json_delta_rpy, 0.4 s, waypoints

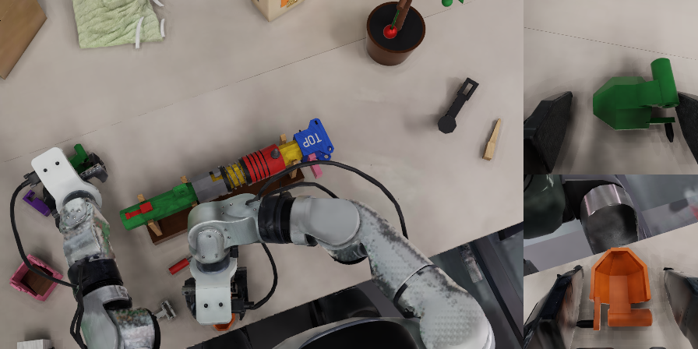R 147 104 19, -59 17 -79, 27 96 0, 57. L 450 263 16, 78 10 -62, 20 -98 8, 71. Camera 66 65 940, 28 -10 -96, -33 -94 0

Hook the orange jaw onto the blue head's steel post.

{"right": {"position": {"x": -2.3, "y": -1.8, "z": -3.1}, "rotation": {"roll": -0.4, "pitch": 0.3, "yaw": 0.2}}, "left": {"position": {"x": 1.0, "y": -3.9, "z": -0.9}, "rotation": {"roll": 0.2, "pitch": 0.1, "yaw": -0.7}, "grip": 0.91}}
